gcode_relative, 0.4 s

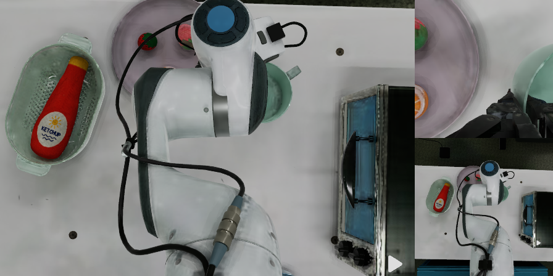R 656 -45 127, -2 -14 -99, -36 -92 14, 5. Camera 503 21 1061, 4 -2 -100, 2 -100 2

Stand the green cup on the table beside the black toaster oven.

G91 G1 X31.5 Y-45.3 Z-10.6 A0.0 B0.0 C-0.1 S0.0
